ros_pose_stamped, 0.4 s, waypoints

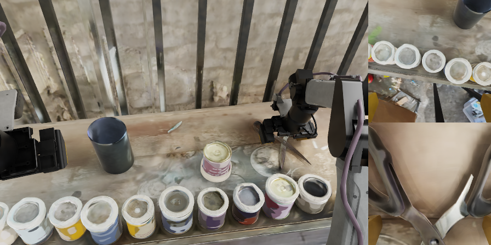R 440 -357 13, 27 -3 -96, -12 -99 0, 93. L 271 259 304, 47 1 -88, 1 -100 0, 94. Camera -73 84 679, 69 -18 -70, -26 -97 0
right_pose: {position: {x: 0.4403, y: -0.3574, z: 0.0131}, orientation: {x: 0.988, y: -0.061, z: 0.139, w: 0.007}}
right_gripper: {position: 0.0933}
left_pose: {position: {x: 0.2710, y: 0.2594, z: 0.3037}, orientation: {x: -0.970, y: -0.006, z: -0.243, w: 0.003}}
left_gripper: {position: 0.0937}

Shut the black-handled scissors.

right_pose: {position: {x: 0.4401, y: -0.3580, z: 0.0130}, orientation: {x: 0.988, y: -0.062, z: 0.138, w: 0.009}}
right_gripper: {position: 0.0511}
left_pose: {position: {x: 0.2710, y: 0.2594, z: 0.3037}, orientation: {x: -0.970, y: -0.007, z: -0.243, w: 0.002}}
left_gripper: {position: 0.0940}
